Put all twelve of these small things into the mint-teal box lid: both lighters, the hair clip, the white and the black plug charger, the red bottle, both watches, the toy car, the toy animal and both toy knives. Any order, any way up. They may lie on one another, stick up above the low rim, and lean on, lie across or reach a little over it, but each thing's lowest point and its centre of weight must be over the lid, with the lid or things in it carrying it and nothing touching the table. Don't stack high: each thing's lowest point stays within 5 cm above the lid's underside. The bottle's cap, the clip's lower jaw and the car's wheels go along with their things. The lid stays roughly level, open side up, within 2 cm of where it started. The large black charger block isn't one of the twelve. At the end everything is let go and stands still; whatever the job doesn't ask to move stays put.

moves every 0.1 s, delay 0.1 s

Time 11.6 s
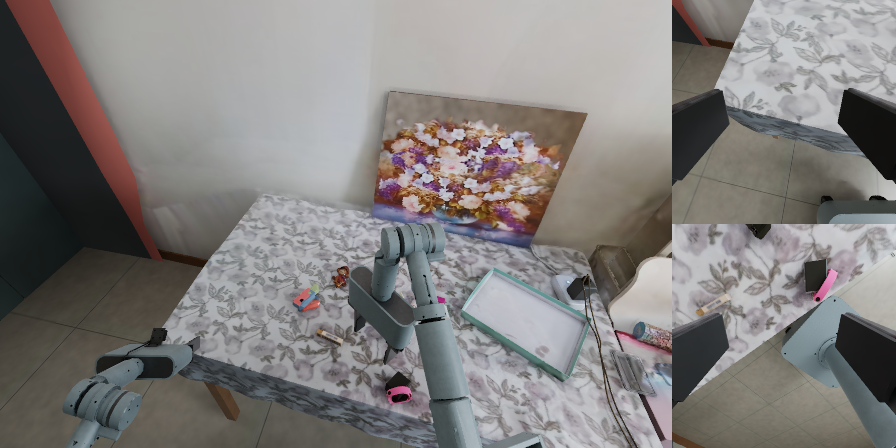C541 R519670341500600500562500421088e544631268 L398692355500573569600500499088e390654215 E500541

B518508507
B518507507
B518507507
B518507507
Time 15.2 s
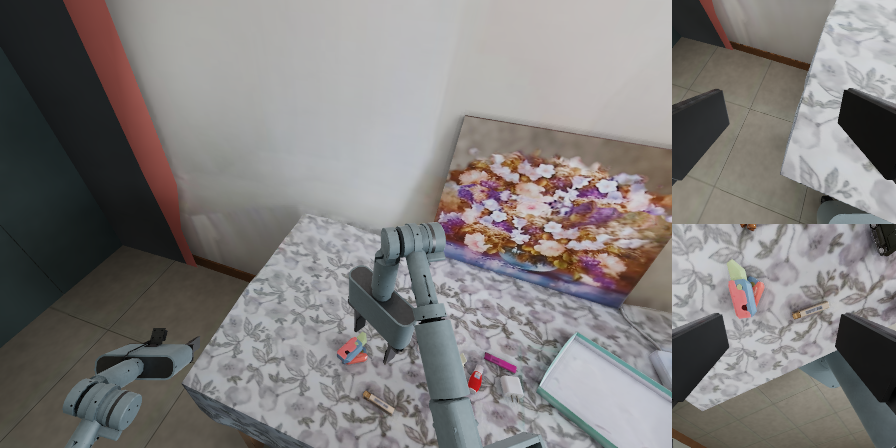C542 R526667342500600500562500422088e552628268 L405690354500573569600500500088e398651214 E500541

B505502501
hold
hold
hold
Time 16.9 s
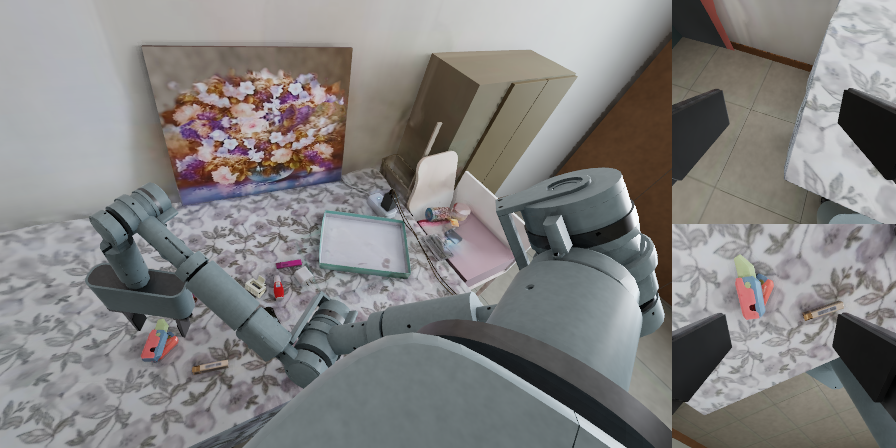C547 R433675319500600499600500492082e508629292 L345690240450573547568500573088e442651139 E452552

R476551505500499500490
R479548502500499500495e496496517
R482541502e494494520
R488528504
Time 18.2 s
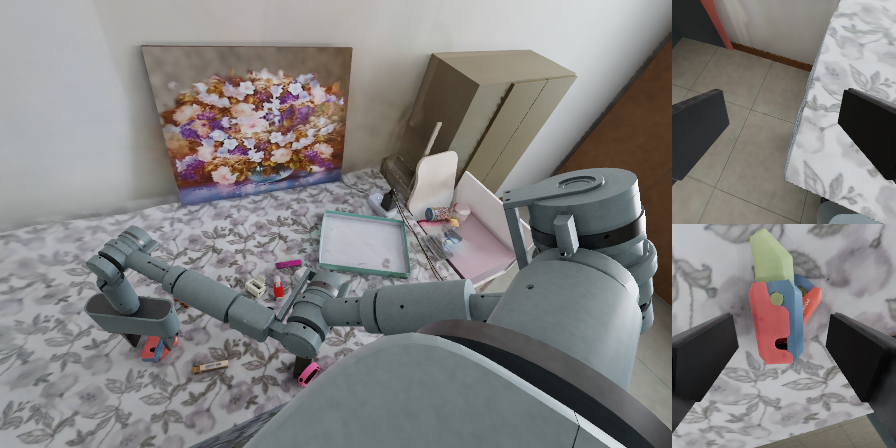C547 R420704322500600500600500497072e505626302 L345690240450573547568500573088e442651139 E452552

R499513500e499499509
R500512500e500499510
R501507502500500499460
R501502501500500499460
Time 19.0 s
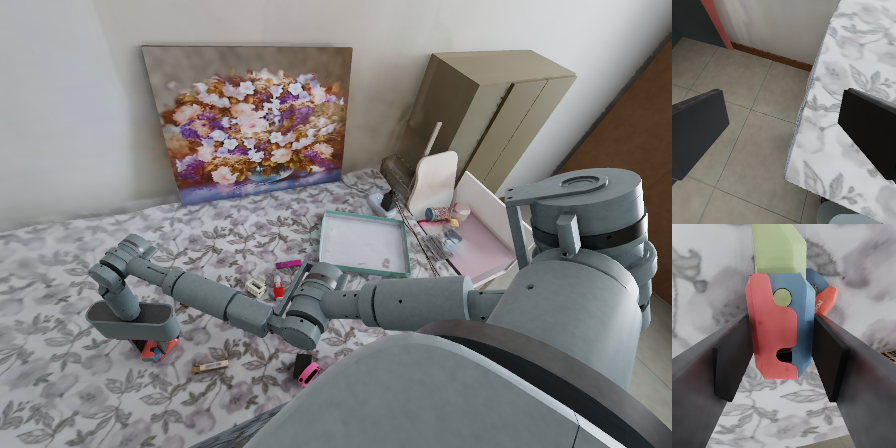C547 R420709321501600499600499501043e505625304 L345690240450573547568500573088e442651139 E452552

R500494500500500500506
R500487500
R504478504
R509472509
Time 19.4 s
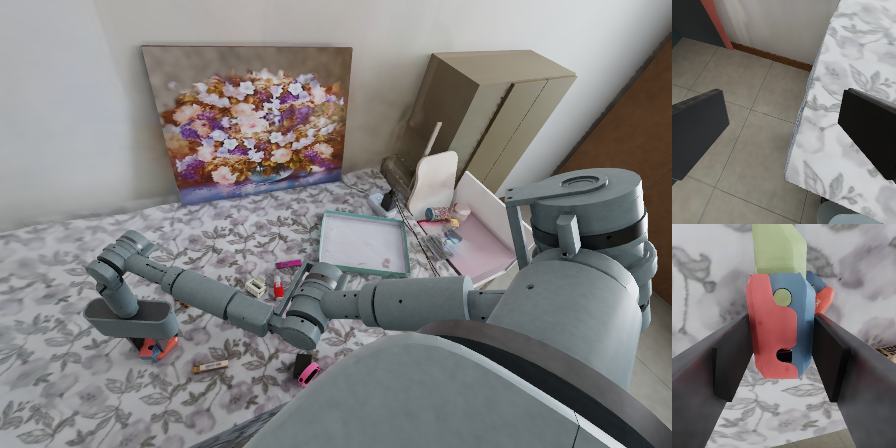C547 R419705321500600499600500501043e505626305 L345690240450573547568500573088e442651139 E452552

R522479523500495501500
R534487534500491501500e529521525
R544496543500489500500e536522531
R546500546501487500500
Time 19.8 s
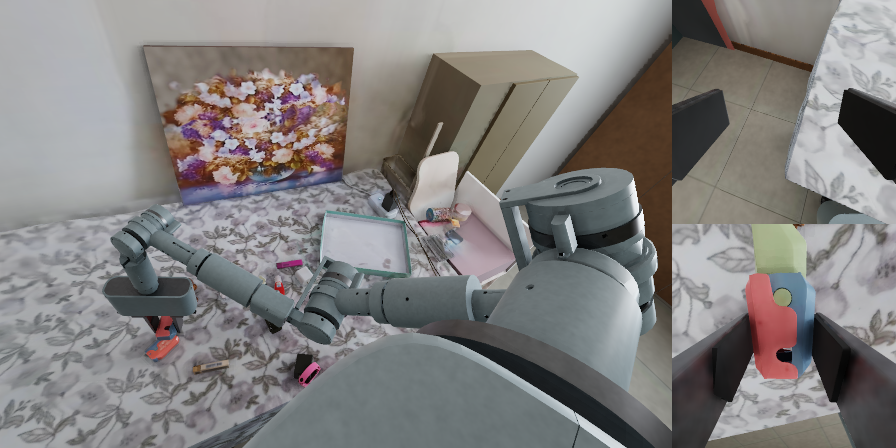C547 R428693336499600499599501511043e512628315 L344686243449573546568500573088e441648144 E452552

R548502547501486499500
R547501545500485499500
R547501546500483500500
R548502546501482500500
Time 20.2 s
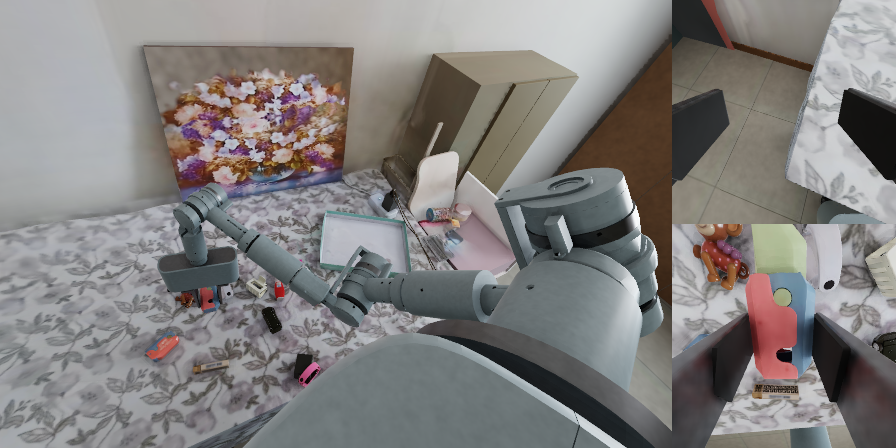C547 R447693355500600499594500534043e527635327 L344686243449573546568500573088e441648144 E452552

R548502546501482500500
R548501546500481500500
R548501547500481500500
R548501547501481500500
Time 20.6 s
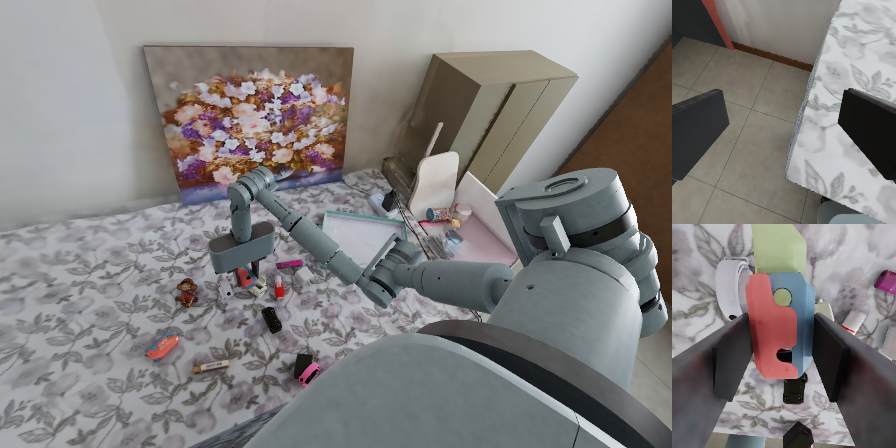C547 R467693374499600499580501560043e544637340 L344686243449573546568500573088e441648144 E452552

R548500546501480499500
R548500545500480499500
R548501546500480500500
R548501546500481500500
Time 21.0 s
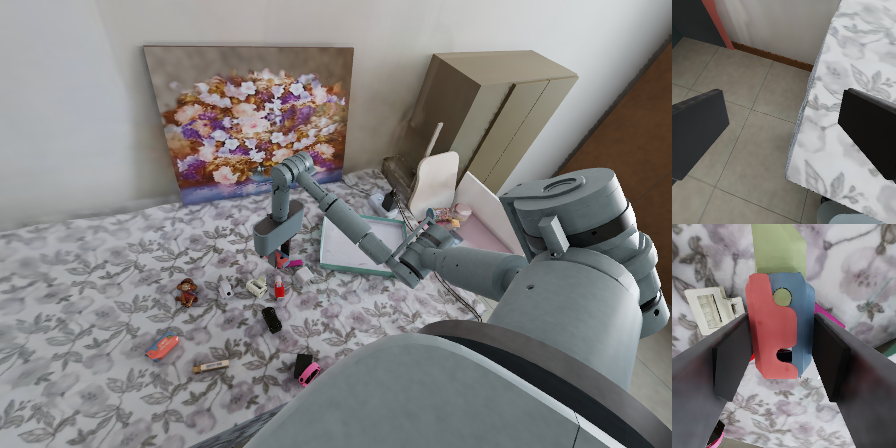C547 R486693392500600499558501582043e560634351 L344686243449573546568500573088e441648144 E452552

R549500546500482499500
R548500545501482499500
R548500545501483500500e529487515
R548500545500484500500
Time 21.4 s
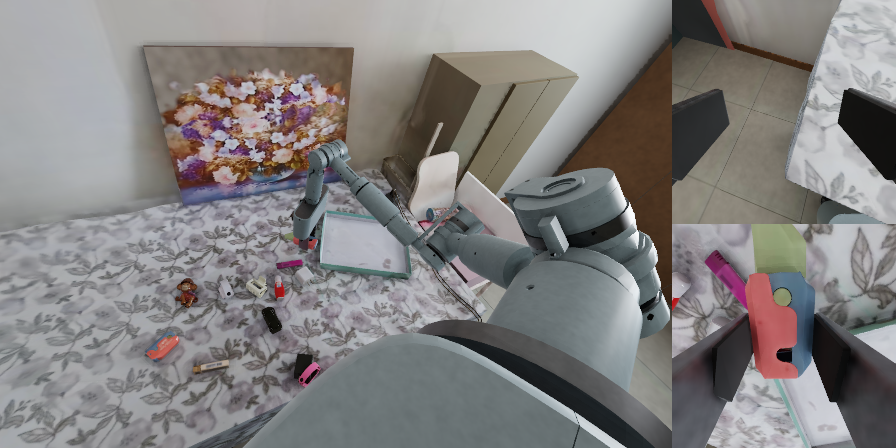C547 R506694411500600499532500595043e574628360 L344686243449573546568500573088e441648144 E452552

R548500545500486500500
R548500545500487500500
R547503544500489499500
R545505543500491499500
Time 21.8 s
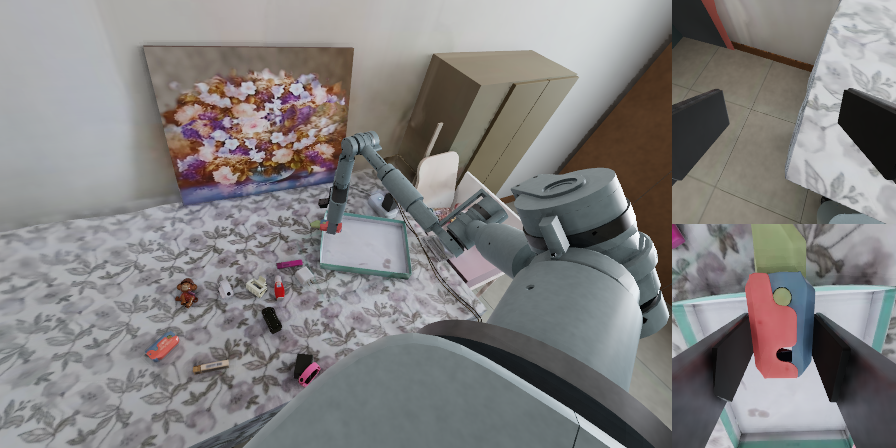C547 R525694430500600499510501599043e584622366 L344686243449573546568500573088e441648144 E452552

R534514532500495500500
R524523522
R512528510
R503529502
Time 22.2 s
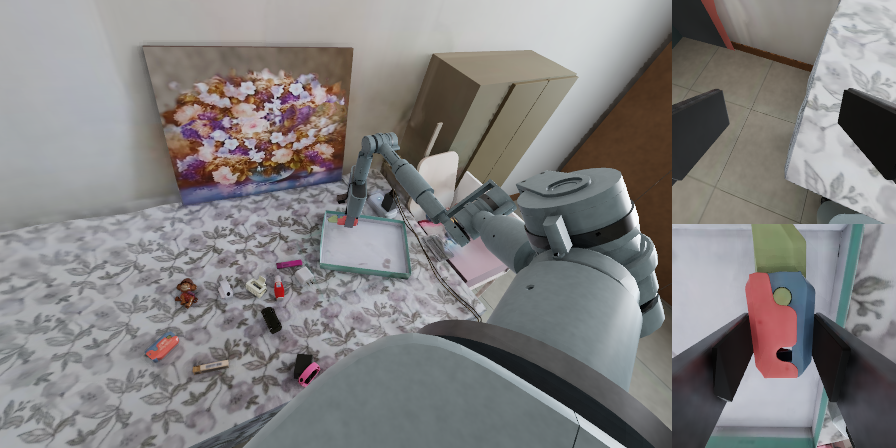C547 R539701442500600499504501600043e586619369 L344686244449573546568500573088e441648144 E452552

R499522498
R499514499
R500506500500499500514
R500502499500499500510
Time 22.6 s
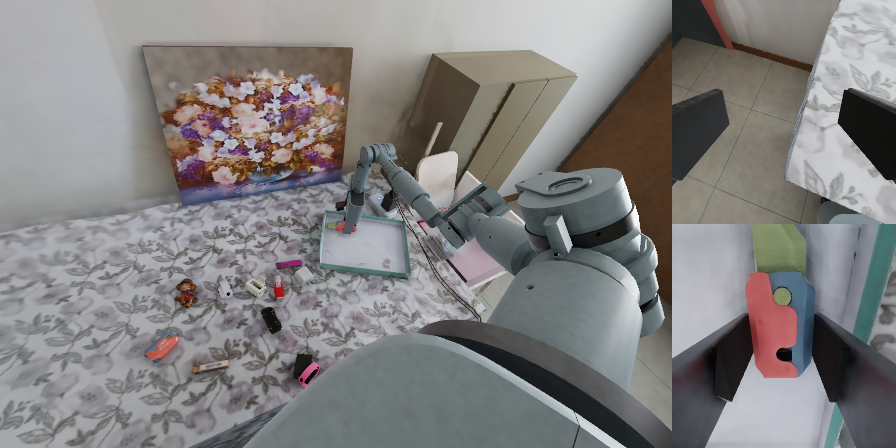C547 R539709442500600499504501600047e584620369 L344686243449573546568500573088e441648144 E452552

hold
hold
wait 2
R500492500
R500485500
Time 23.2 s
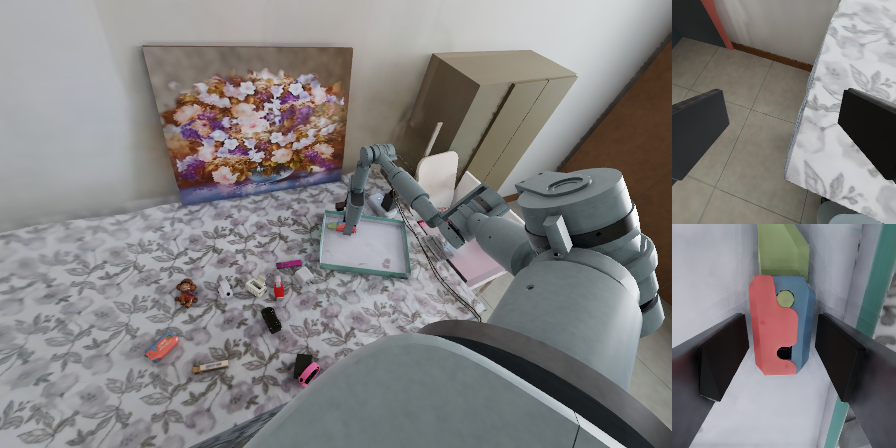C547 R538709442500600499503501600054e584620369 L344686243449573546568500573088e441648144 E452552

R497475498
R494468495
R480473481501496500505
R467480469500493500505
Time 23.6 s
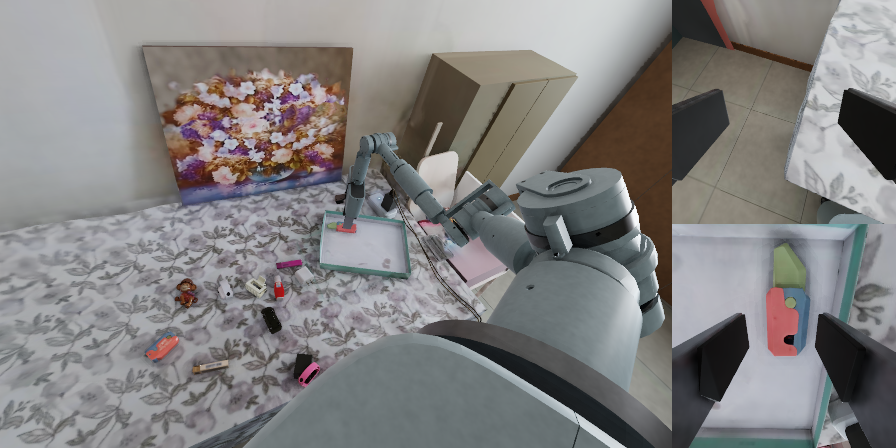C547 R536698440500600500502500600055e585619369 L344686244449573546568500573088e441648144 E452552

R458490459500492500511
R453496456500491500509
R452500453500489500506
R452500454500488500500
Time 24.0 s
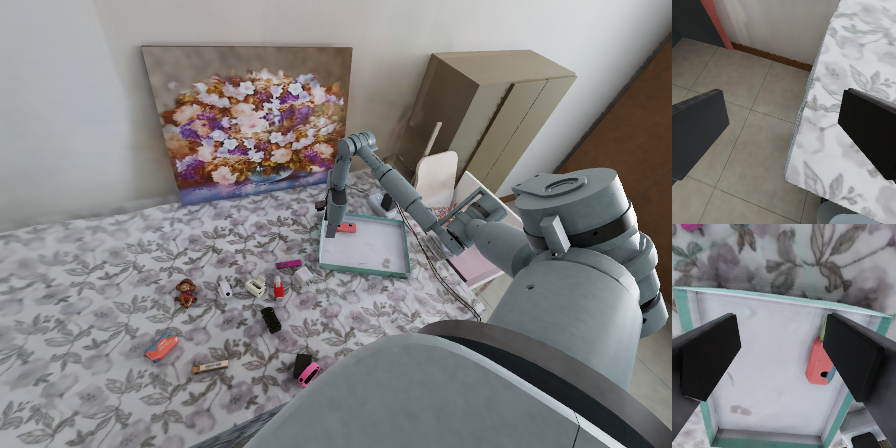C547 R518694423500600500490500599068e582623365 L344686243449573546568500573088e441648144 E452552

R452501453500488500500
R451501453500487500500
R451500453500486501500
R451500454500486501500
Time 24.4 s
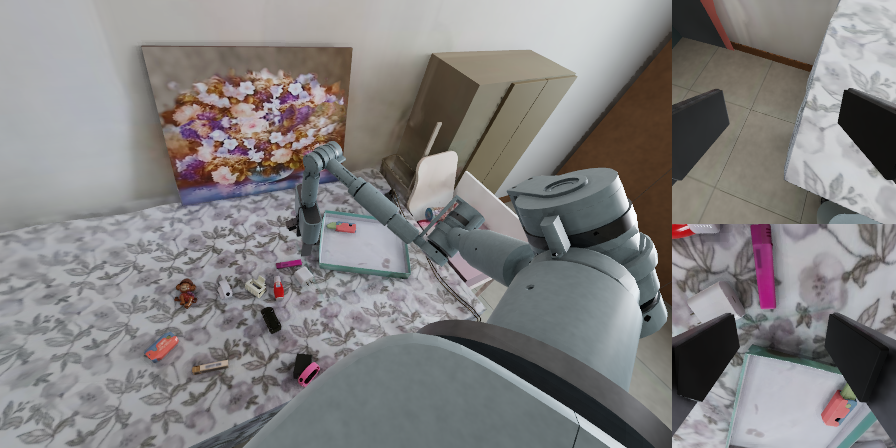C547 R498694404500600500472500596070e573628361 L344686243449573546568500573088e441648144 E452552

R451500454500486500500
R451500453500486500500
R451499453500486500500
R451499453500486500500
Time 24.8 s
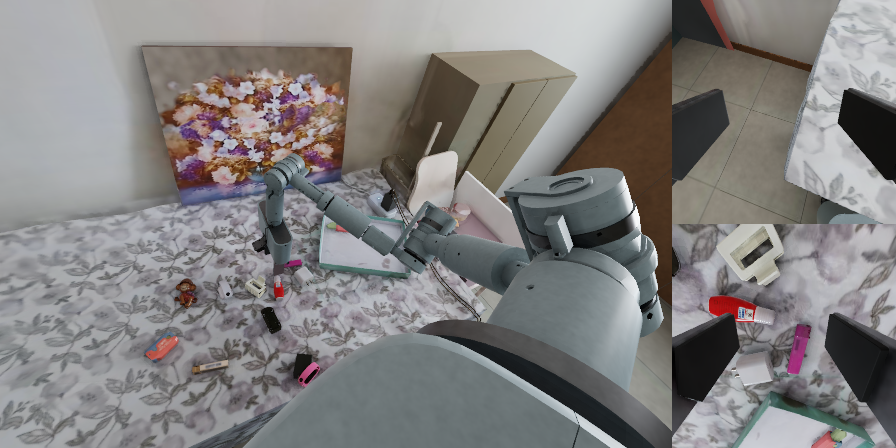C547 R478694385500600500453500588070e559631356 L344686243449573546568500573088e441648144 E452552

R450499453500486500500
R451500453499486500500e457502478
R451500453499486501500e457501475
R451501451500487501500
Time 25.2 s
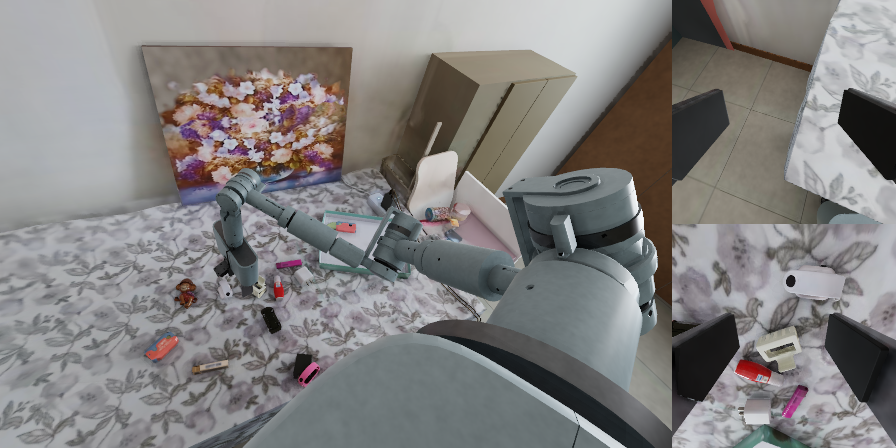C547 R458694365500600500436501577070e542632349 L344686243449573546568500573088e441648144 E452552

R451502452500488500500
R451502452500488500500
R451503453500489500500
R452505453500491500500e455488465
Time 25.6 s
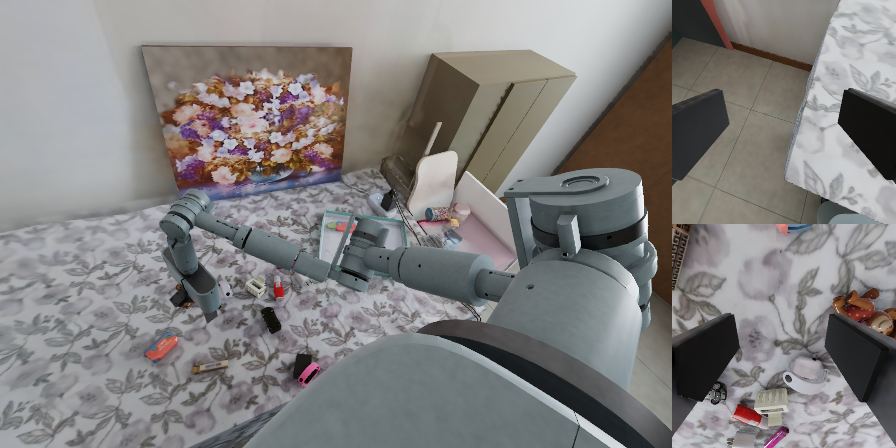C547 R438696346500600499424501564070e524629339 L344686243449573546568500573088e441648144 E452552

R457509457500492500500e460487463
R461513459499493500500
R475513475500497500500
R488512487
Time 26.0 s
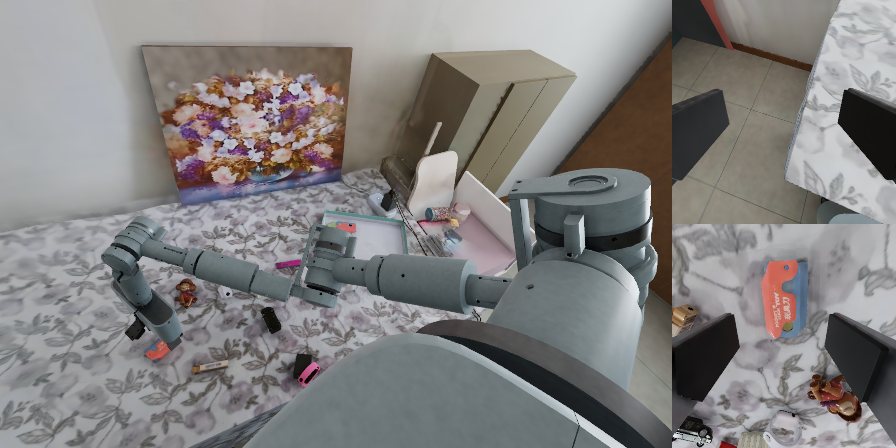C547 R421700329500600499417500556070e509624327 L344686243449573546568500574088e441648144 E452552

R496507495
R500503500
R500500500
hold
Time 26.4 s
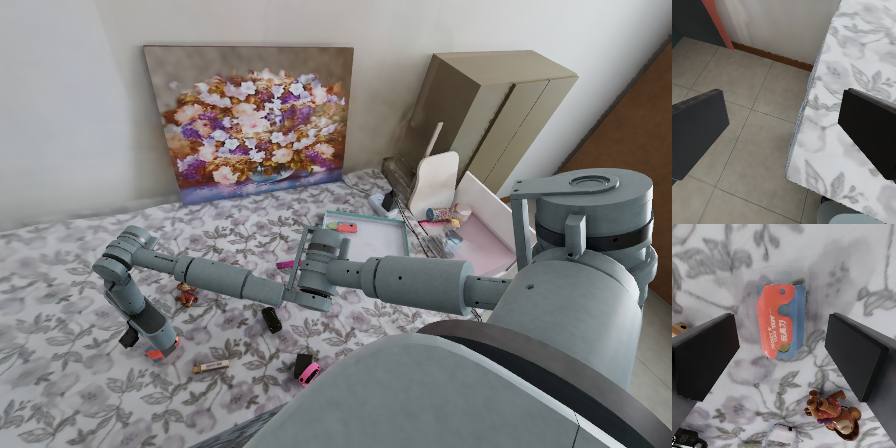C547 R420703328501600500417500556070e507623324 L344686243449573546568500573088e441648144 E452552

hold
R501506501
R503511502
R503512502
R502513501
R501513500
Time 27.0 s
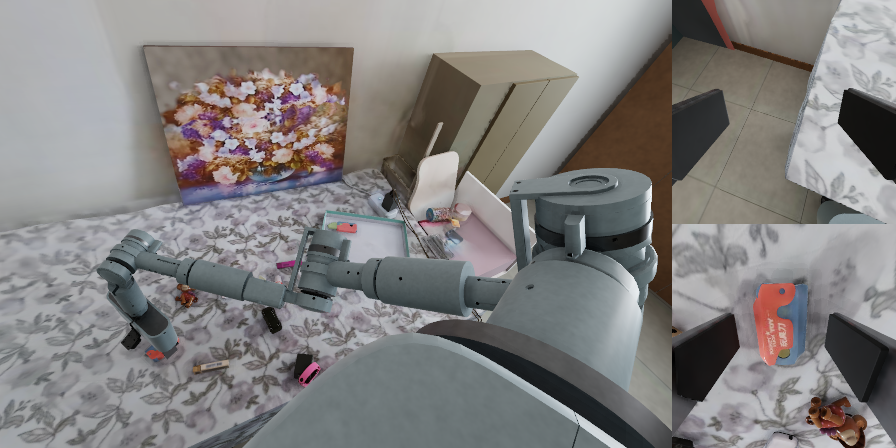C547 R420706328500600500417500556070e507623324 L344686243449573546568500573088e441648144 E452552

R501512500
R501507499499499500460
R501502499499499500460
R500500500500500500460e499501494
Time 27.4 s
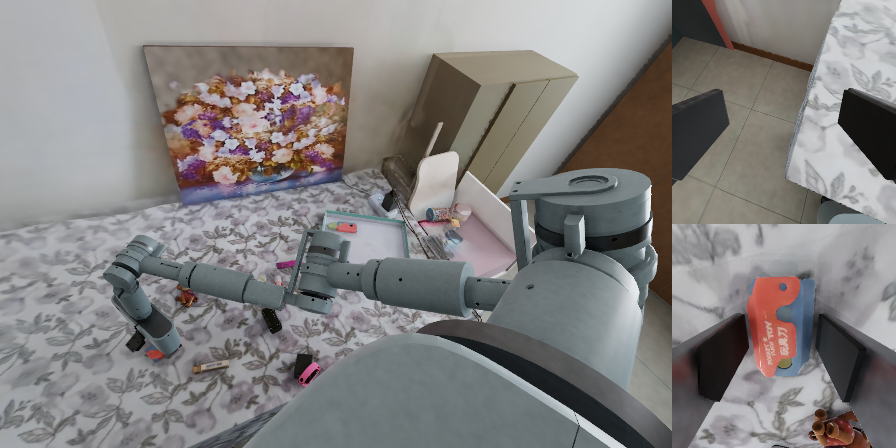C547 R421710329500600500417500556049e507623323 L344686243449573546568500573088e441648144 E452552

R500500500500500500460e499501494
R500501498500500500460
R500501500500500500460
hold
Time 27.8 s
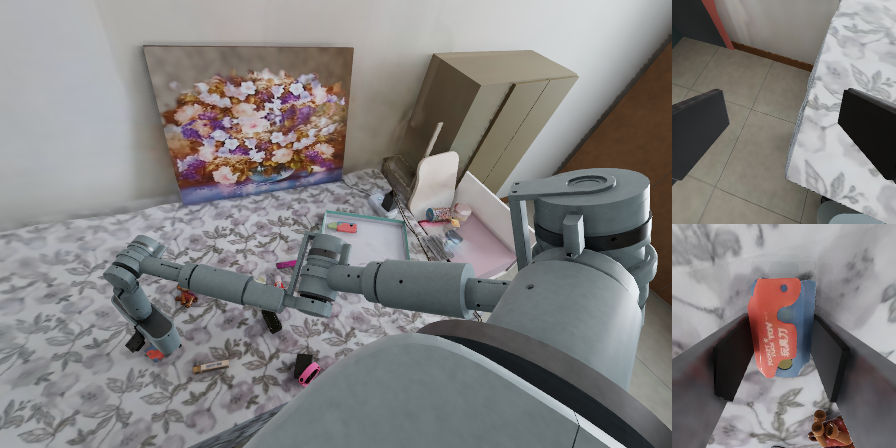C547 R420710329500600500417500555043e507624322 L344686243449573546568500573088e441648144 E452552

hold
hold
R500493500500500500506
R500486500
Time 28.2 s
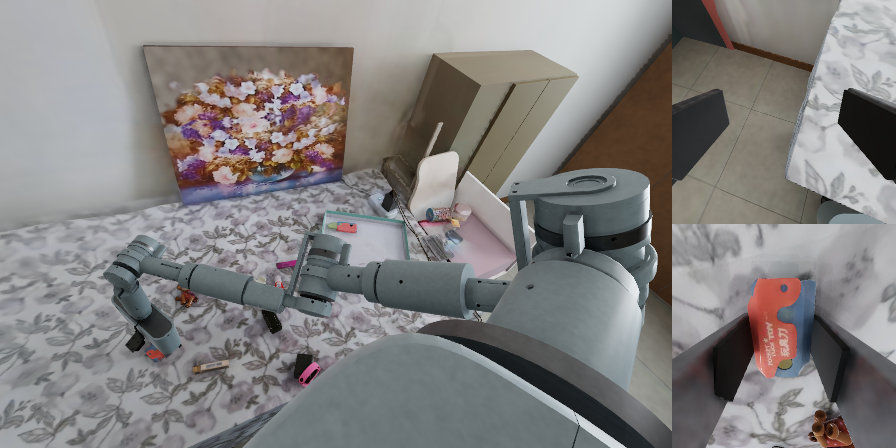C547 R420710328500600500417500555043e507624322 L344686243449573546568500573088e441648144 E452552

R504473505500501500500
R509463510500503500500
R520467522500505500500
R531476532500506500500
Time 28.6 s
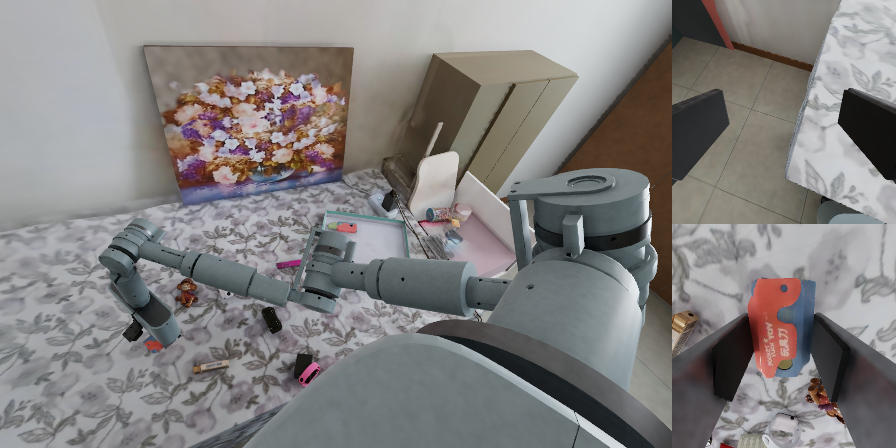C547 R423698331500600499418500557043e511625326 L344686243449573546568500573088e441648144 E452552

R540489541501509500500e534518516
R544497545501510501500e538519514
R547501545500511500500
R548501546500512500500
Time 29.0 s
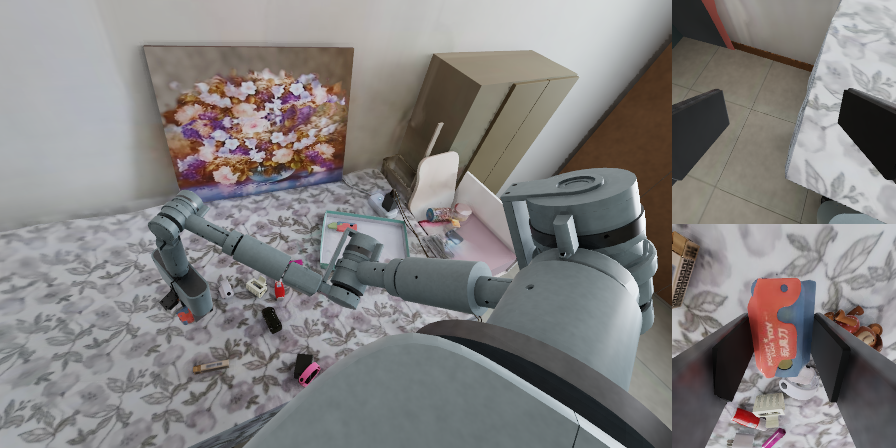C547 R439693348500600500426500567043e524631333 L344686243449573546568500573088e441648144 E452552

R547501547500513500500
R547501547500513500500
R547501546500513500500
R548501546500514500500
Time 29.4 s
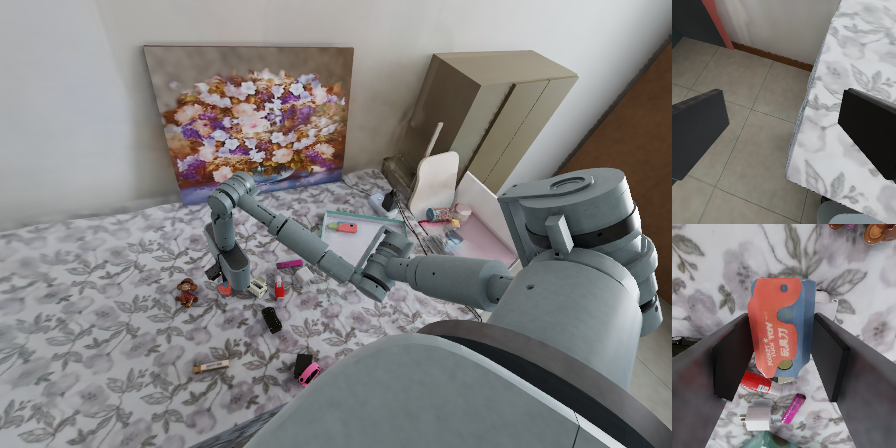C547 R459693367499600500440500580043e540635341 L344686243449573546568500573088e441648144 E452552

R547501546500514500500
R547501546500514499500
R548500546500514499500
R547500546500514500500
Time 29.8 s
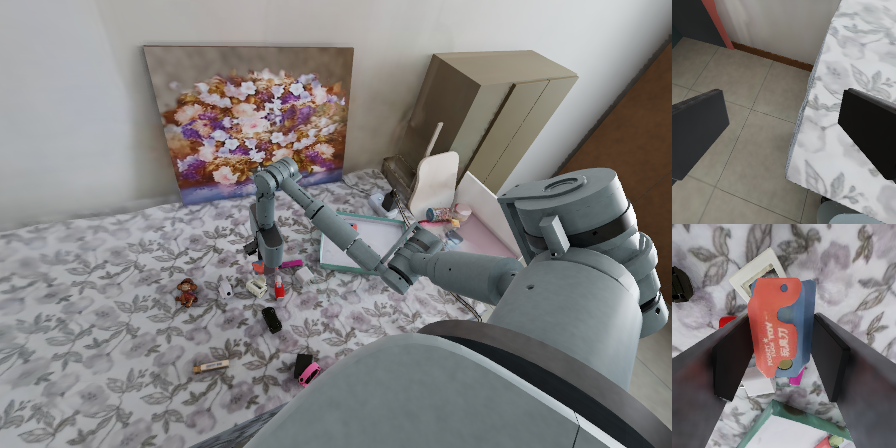C547 R478694386500600500457500590043e554635347 L344686243449573546568500573088e441648144 E452552

R547500546500514500500
R548500546500514500500
R547500546500513500500
R547500546500513500500
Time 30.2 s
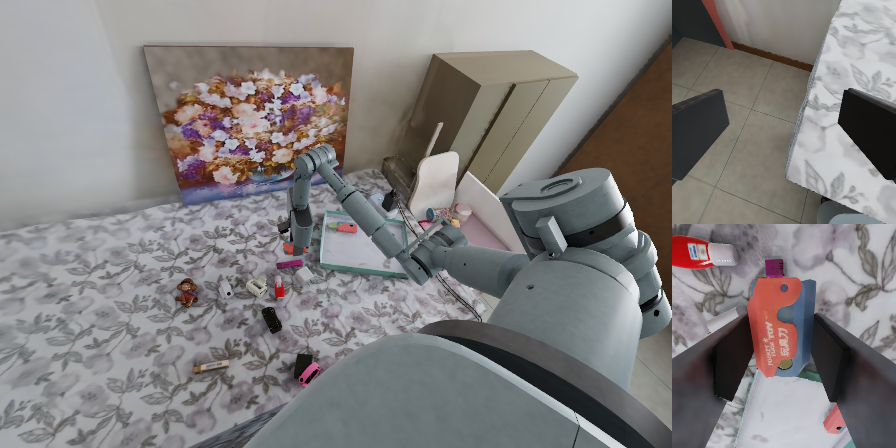C547 R498693404500600499476501597043e565633353 L344686243449573546568500573088e441648144 E452552

R547500545500512500500
R548500545500511500500
R548500545500510500500
R547500546500510500500
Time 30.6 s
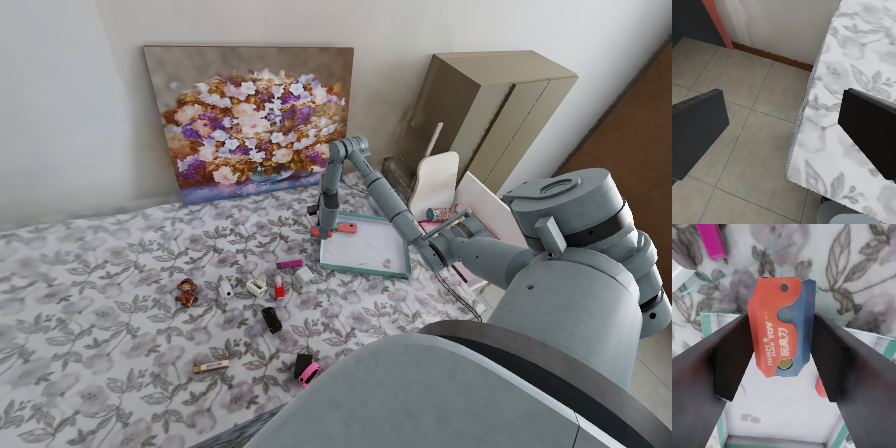C547 R517694423500600499493501600043e574629359 L344686243449573546568500573088e441648144 E452552

R544504543500508499500
R542509540500506499500
R529516527500503500500
R516520515
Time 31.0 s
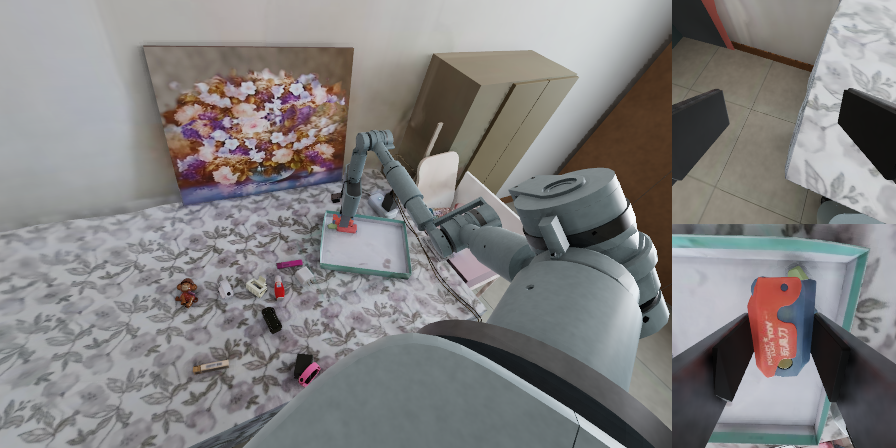C547 R535697440500600499503501600043e578624365 L344686243449573546568500573088e441648144 E452552

R506517506
R502512501
R500506500500500500514
R500502500500500500510
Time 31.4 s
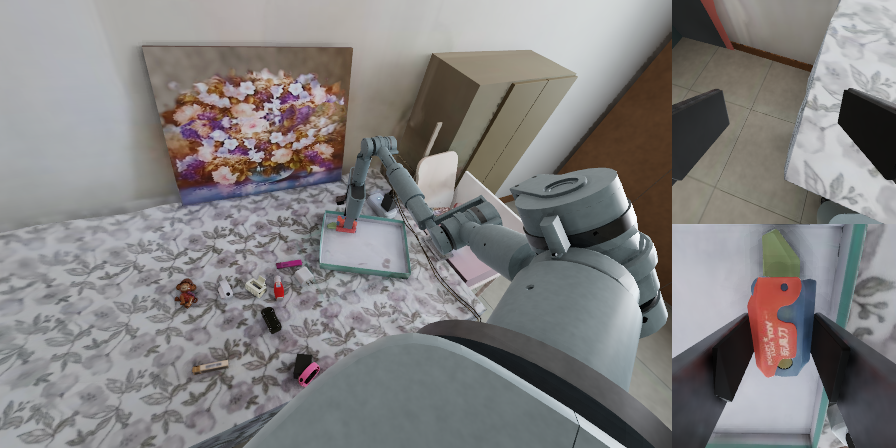C547 R538703443500600499503501600047e578623366 L344686243449573546568500573088e441648144 E452552

hold
hold
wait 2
R500493500
R500487500
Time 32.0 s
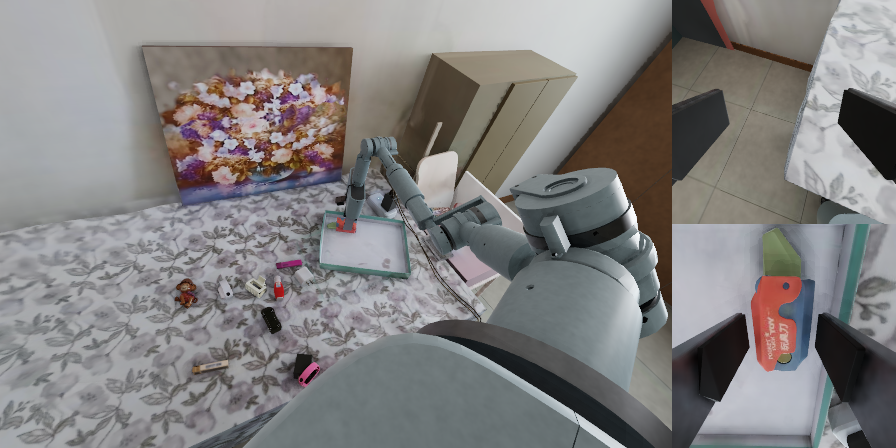C547 R538703443500600499503501600054e578623366 L344686243449573546568500573088e441648144 E452552

R498482491500502500500
R497480482500505500500
R493486463500510500512
R489491449501515500512
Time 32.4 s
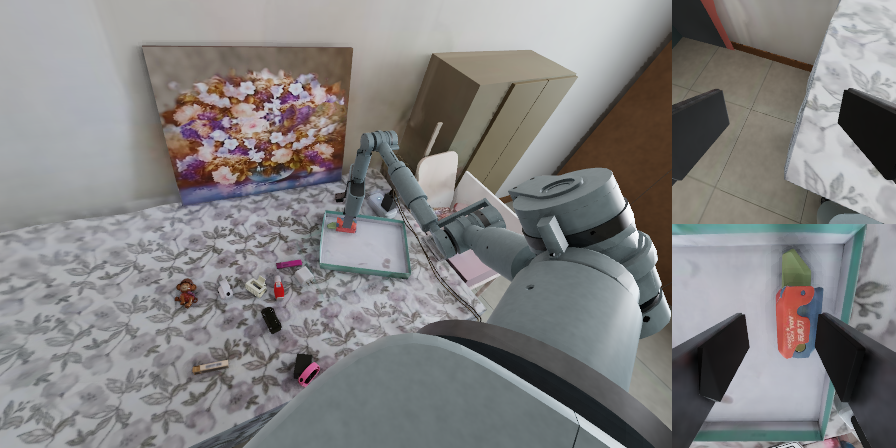C547 R536695437500600500509500600058e581625363 L344686243449573546568500573088e441648144 E452552

R488498440500519500518
R488501437500522500514
R488502437500524500508
R487502437500526500500
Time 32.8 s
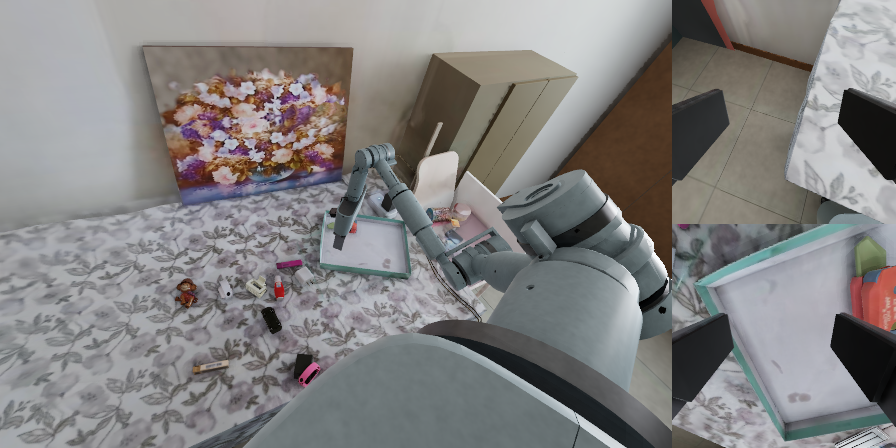C547 R531693412500600500540500592081e586634348 L344686243449573546568500573088e441648144 E452552

R486502436500527500500
R486502436499528501500
R486501437499529501500
R486501436500529500500
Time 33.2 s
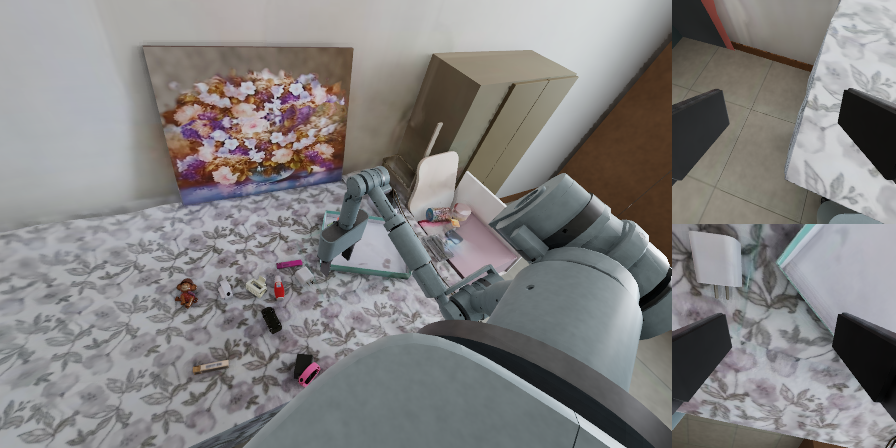C547 R525693386500600500574500567083e584643328 L344686243449573546568500573088e441648144 E452552

R486501436500529500500
R485501436499528501500
R485501436499527501500
R486502435499526500500
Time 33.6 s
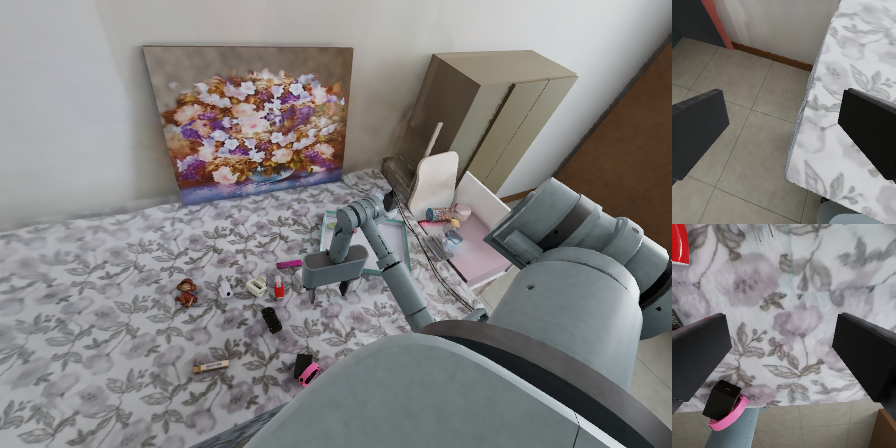C547 R519694360500600500596500529083e578648305 L344686243449573546568500573088e441648144 E452552

R486502435499523500500e493497441
R485502435500521500500e496493441
R488503442500516500500
R489503447499512501500
